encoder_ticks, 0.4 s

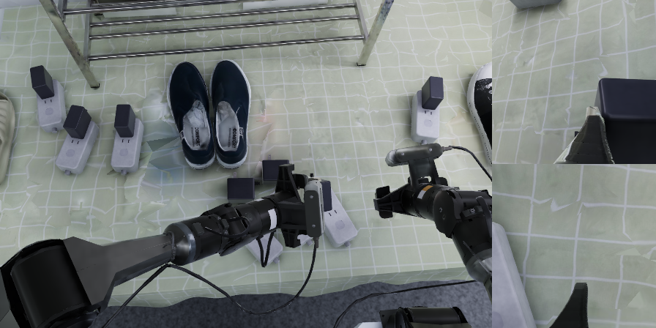R joints -5 62 -31 3 38 -11, 232 -312 96, 40 -2 -92, 7 -100 6, 73. L joints -61 105 -60 6 -7 33, 235 -147 111, 37 -73 -57, -86 -3 -51, 56. Camera -3 -6 854, 39 -2 -92, -7 -100 0
1995,2753,1695,2086,2476,1924,73,1353,3243,1362,2114,1963,2421,56

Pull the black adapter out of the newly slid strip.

1891,2896,1591,2131,2401,1860,74,1353,3277,1255,2165,2112,2514,50
